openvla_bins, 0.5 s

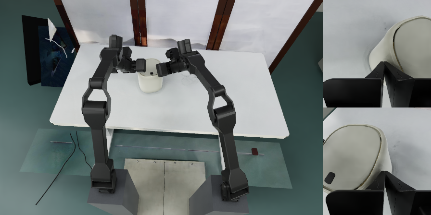R 18 -197 1012, -57 -3 82, 79 -29 54, 0. L -136 -194 1006, 37 3 93, 93 3 -37, 0. Camera 864, 2 -54 -84

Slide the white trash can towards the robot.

139 140 121 113 134 128 0 140 143 119 130 130 132 0
